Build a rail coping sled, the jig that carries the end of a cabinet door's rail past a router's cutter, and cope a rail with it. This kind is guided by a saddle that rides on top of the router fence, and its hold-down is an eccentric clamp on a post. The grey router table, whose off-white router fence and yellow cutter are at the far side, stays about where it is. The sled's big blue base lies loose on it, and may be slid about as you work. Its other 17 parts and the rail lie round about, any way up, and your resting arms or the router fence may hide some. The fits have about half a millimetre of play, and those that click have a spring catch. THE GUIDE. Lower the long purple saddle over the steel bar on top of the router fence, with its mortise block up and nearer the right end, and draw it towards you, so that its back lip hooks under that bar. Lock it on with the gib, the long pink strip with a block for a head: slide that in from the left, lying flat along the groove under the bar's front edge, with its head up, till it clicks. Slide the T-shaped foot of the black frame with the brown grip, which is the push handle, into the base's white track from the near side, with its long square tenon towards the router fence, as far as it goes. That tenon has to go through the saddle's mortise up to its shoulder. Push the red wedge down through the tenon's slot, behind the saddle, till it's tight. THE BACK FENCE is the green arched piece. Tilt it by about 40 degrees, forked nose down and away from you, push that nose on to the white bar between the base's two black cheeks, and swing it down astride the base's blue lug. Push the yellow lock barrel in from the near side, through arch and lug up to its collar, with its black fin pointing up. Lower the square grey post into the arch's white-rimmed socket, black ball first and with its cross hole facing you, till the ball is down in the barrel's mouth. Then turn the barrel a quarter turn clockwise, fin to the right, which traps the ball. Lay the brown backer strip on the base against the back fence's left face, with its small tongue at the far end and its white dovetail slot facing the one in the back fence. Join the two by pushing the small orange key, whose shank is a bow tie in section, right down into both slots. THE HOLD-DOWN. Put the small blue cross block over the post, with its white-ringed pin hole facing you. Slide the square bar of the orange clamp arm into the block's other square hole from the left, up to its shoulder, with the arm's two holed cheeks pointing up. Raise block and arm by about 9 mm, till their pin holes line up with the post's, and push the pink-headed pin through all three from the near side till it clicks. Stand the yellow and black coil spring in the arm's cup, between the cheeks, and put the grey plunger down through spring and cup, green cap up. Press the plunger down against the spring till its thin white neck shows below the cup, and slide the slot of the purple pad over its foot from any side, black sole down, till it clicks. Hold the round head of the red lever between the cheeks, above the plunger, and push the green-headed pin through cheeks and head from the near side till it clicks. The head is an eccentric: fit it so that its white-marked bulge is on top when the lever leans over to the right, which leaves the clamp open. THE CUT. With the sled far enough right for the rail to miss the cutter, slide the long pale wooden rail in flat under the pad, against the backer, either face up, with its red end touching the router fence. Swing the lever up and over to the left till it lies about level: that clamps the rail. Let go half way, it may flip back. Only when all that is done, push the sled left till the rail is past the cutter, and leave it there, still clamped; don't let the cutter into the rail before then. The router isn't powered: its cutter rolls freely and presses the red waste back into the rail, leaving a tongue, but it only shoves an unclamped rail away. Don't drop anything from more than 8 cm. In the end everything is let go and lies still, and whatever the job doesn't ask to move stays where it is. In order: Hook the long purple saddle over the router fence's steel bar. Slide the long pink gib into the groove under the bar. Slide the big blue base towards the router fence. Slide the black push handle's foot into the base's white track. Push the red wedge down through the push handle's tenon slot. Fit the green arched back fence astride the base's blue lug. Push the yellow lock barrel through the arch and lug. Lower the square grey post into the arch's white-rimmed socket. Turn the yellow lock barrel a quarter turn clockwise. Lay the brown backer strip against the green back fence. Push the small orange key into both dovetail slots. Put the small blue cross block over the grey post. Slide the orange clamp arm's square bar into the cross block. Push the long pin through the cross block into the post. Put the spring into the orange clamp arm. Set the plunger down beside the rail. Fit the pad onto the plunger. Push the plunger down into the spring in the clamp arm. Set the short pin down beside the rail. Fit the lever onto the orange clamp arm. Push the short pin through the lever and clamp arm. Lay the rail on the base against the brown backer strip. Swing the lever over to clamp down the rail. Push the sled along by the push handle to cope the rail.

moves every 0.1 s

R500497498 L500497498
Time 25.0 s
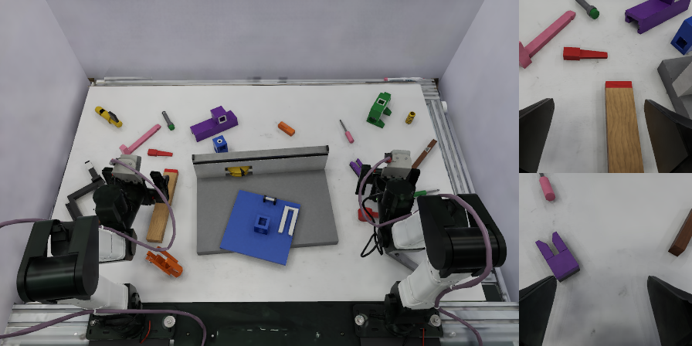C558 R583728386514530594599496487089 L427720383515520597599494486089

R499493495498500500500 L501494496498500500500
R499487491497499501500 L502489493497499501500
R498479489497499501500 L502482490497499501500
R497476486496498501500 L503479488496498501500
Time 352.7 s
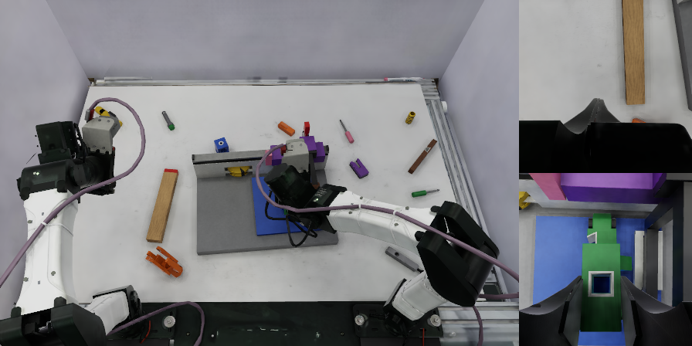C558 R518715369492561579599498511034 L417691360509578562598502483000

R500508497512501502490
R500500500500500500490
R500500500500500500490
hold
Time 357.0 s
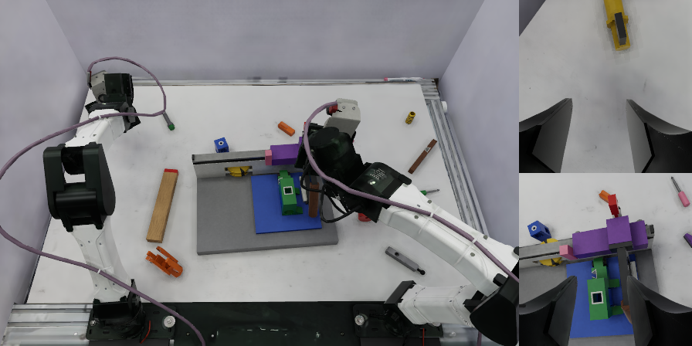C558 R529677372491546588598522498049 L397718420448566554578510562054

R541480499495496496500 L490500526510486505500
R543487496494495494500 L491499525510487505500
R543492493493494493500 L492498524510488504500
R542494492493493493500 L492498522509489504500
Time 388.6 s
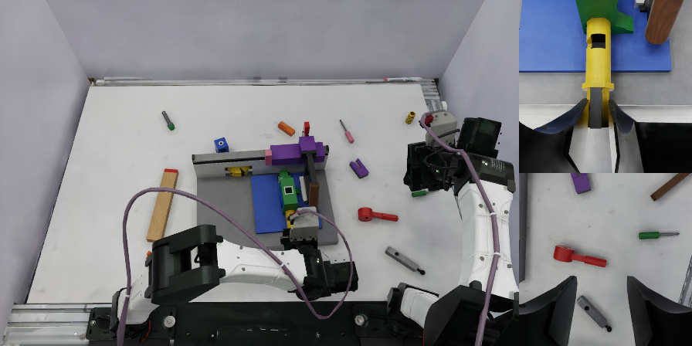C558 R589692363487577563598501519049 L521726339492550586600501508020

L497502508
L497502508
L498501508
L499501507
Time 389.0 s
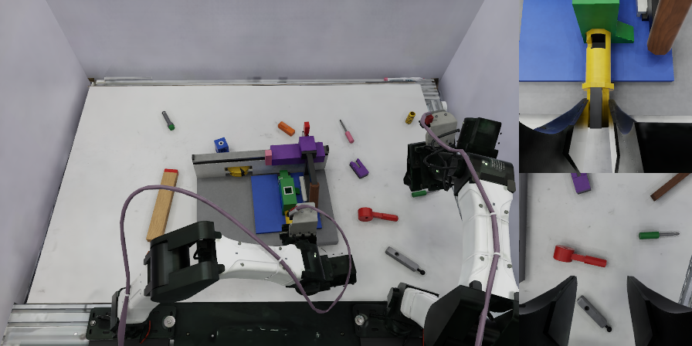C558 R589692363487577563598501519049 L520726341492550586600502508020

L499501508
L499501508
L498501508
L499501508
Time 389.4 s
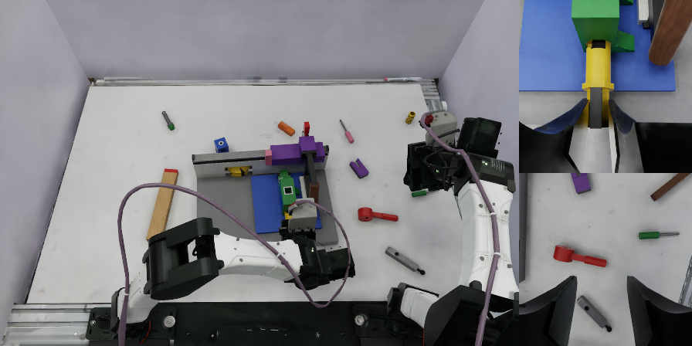C558 R589692363487577563598501519049 L520726344492550586600502508020

L499501508
L499501508
L499501508
L499501508
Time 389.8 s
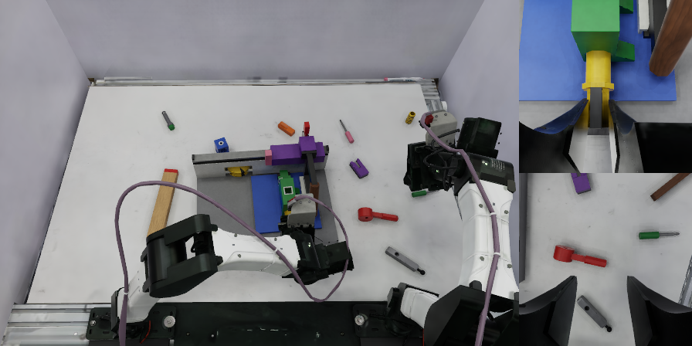C558 R589692363487577563598501519049 L519726347492550586600502508020

L499501508
L499501508
L499501508
L500501508
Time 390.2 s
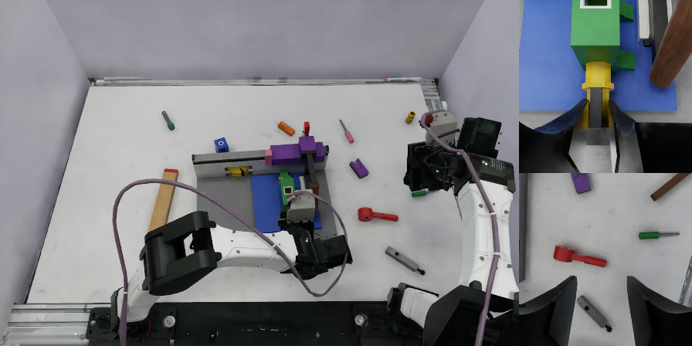C558 R589692363487577563598501519049 L519726349492550586600502508020

L500501508
L499501508
L499501508
L499501509
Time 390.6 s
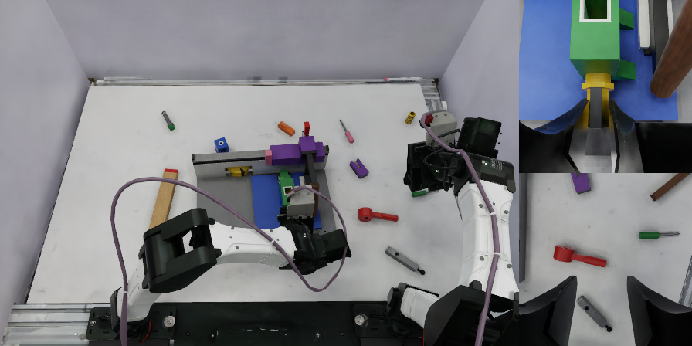C558 R589692363487577563598501519049 L519726352492550586600502508020

L499501509
L499501508
L500501508
L499501508
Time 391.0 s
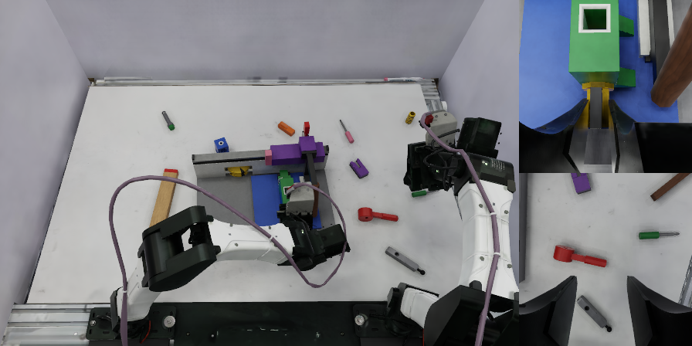C558 R589692363487577563598501519049 L519726354492550586600503507020

L500501510
L500501509
L500501508501499497490
L501501506501499497490
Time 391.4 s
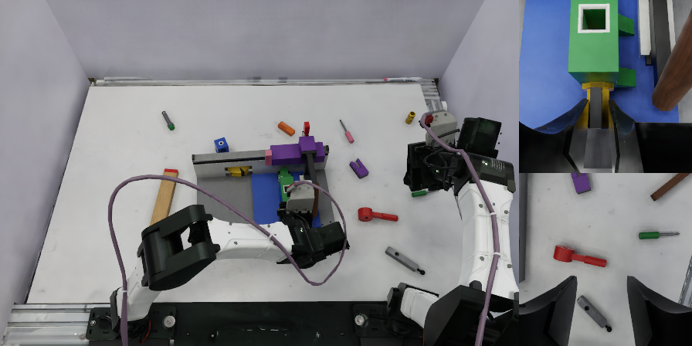C558 R589692363487577563598501519049 L518726355492550586600504507020

L501501506501499496490
L501501506501499497490
L501501506501499496490
L500501506500498497490
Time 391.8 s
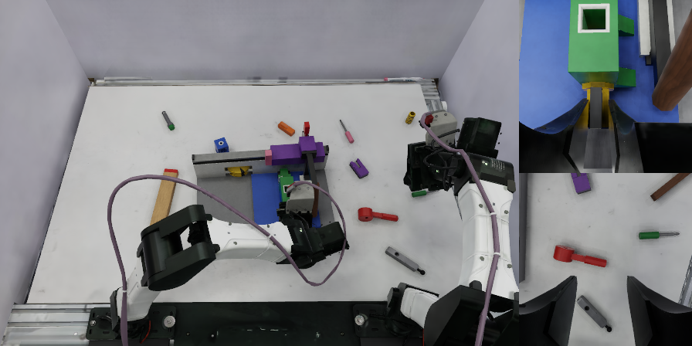C558 R589692363487577563598501519049 L518726355492550586600504506020

L501501506500498497490
L501501506500498497490
L501501506500498497490
L501501506500499497490
L501501506500499497490
L501501506500498497490
L501501506500498497490
L501501506500498497490
L501501506500498497490
L501501506500498497490
L501501506500498497490
L501501506500498497490
L501501506500498497490
L501501505500499497490
L500500500500500500490
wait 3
R499503496497498499500 L501501497499501500490
R498507494494497498500 L501502493498502501490
R497514488489494496500 L501502494498502501517
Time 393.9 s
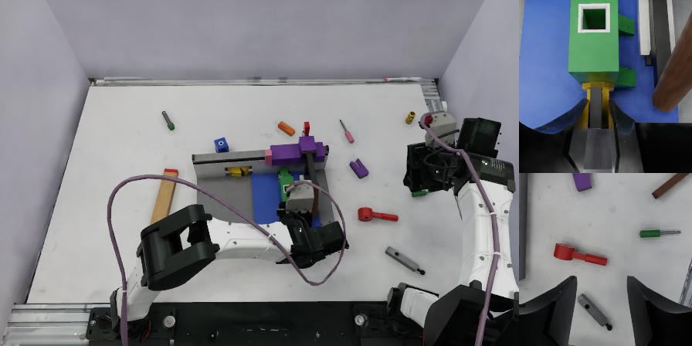C558 R589693362486578561598502520049 L518726355492550586600504506020

R497519484485492494500 L501502494498502501517
R496522480482489491500 L501502494498502501516
R496523477481488490500 L502502493
R497522476480487488500 L503502491498503501500
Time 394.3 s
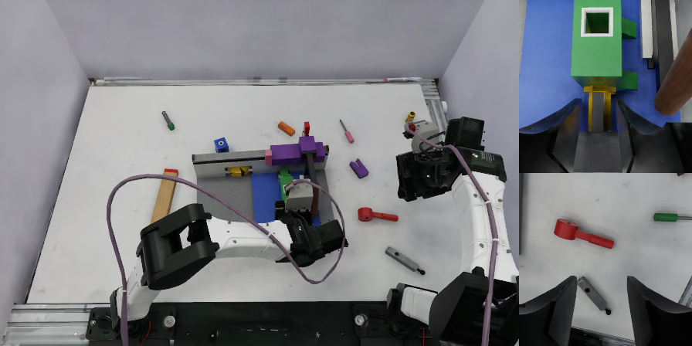C558 R586700357485587546596501529049 L518726356492550586600504507035

R498522475480486487500 L503502492498502501500
R499523474479485487500 L503501483
R500523474479485486500 L504500474
R501524473479485486500 L504499467
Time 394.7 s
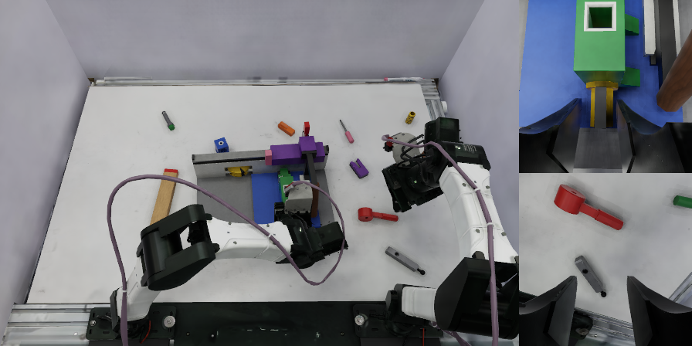C558 R584706352489595528590498543049 L518726353492551586600504507035

R500525471479485486500 L505498463
R501525470479485486500 L498496468
R502526469479485486500 L491494474499498501500
R503524470480485486500 L476489481497497503500
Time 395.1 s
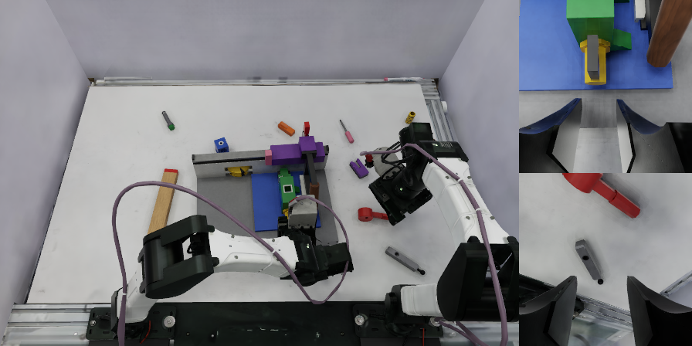C558 R582713347497599512582496557049 L519725344494552585600503505035

R503522471481485486500 L464482484496495504500
R504518474483487487500 L455479487493495505500
R505515477485489488500 L448482486491495506500
R506513478487491490500 L446489487489496508500
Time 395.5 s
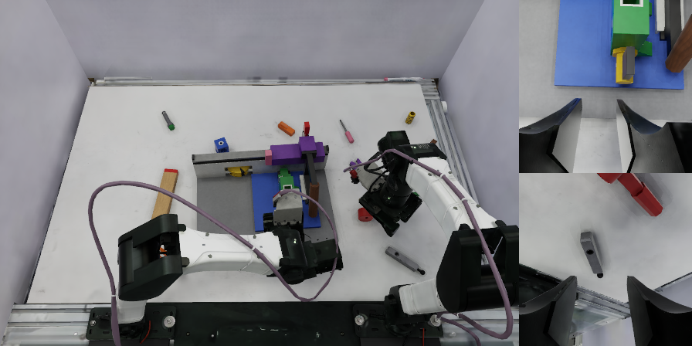C558 R581718343504600500574497567049 L510716342491554584600500510035

R506511480488492491500 L444494488487496509500
R505510481489492491500 L445496487486497510500
R505509482489492491500 L445496487485497509500
R505509482489492491500 L445495486485498509500
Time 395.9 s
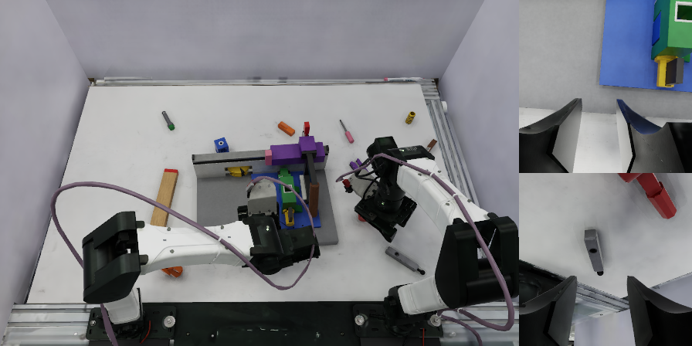C558 R580721340510599495569497572049 L496709342487561578599502515035

R506508482489493492500 L445496486485499509500
R507508483489493492500 L445496486485500510500
R507507483490494492500 L446497486484500510500
R507506483490494493500 L446498486484501509500
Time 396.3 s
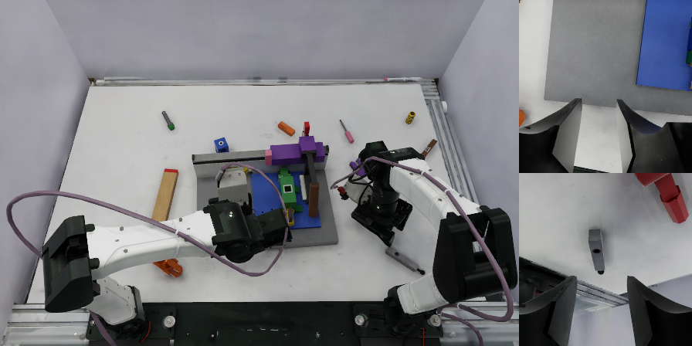C558 R580723339514599491566498575049 L484704341485566573598503518035

R506506484491494493500 L446499486484502509500
R507507486492495494500 L446499486484503508500
R508509486493496494500 L448498487484504508500
R509510488494497495500 L450499487483505508500
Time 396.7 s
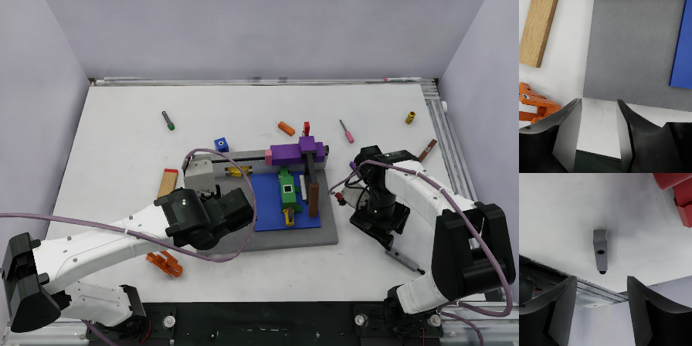C558 R580725337516598487563499578049 L466697341483573567598504520035

R508508490495497496500 L465506487485506508500
R507507492496498496500 L466507487485507507500
R507506492496498496500 L465507488485508506500
R507506491496498496500 L462505490485507505500
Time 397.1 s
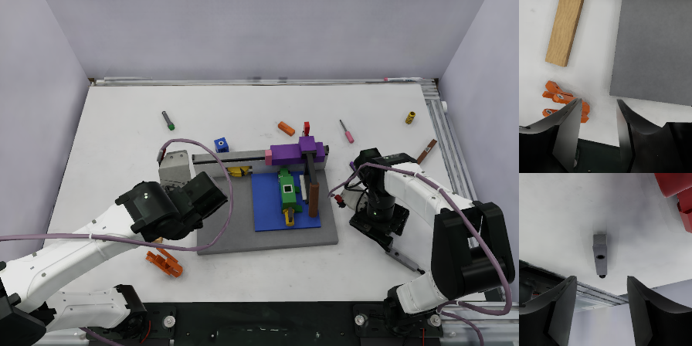C558 R580727337517598488563499578049 L455694341483577562598506520035

R508504491495498496500 L460501491486508503500
R507503491495498496500 L461502492485511503500
R507502491495498496500 L474507492486511503500
R507501491495498496500 L476508494486513502500
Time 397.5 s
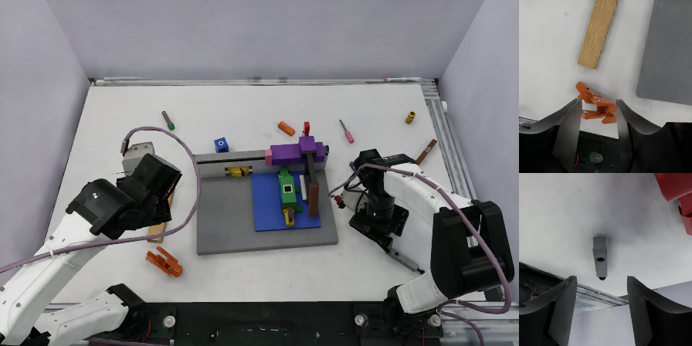C558 R580727337517598488563499578049 L441690341484580558598505520035

R507501491496498496500 L479507496487515500500
R508501490495498496500 L475506501488514499500
R508501490495498496500 L476503505491515497500
R508501490495498496500 L483502510494518495500
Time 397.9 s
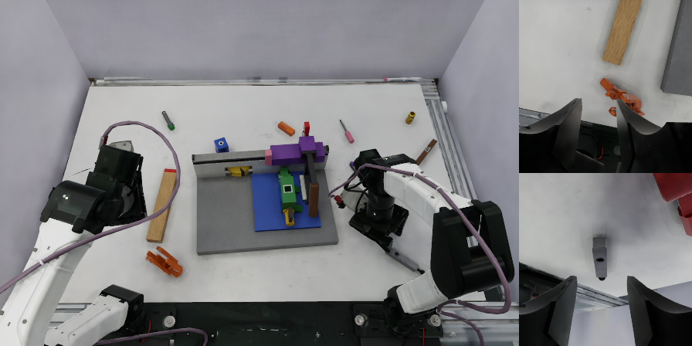C558 R580727337517598488562499578049 L428690340484584552598507518035

R507501490495498496500 L487500515496519494500
R507501490495498496500 L490499521500520493500
R507500490495498496500 L492497525502521493500
R507501490495499496500 L493498531505521493500
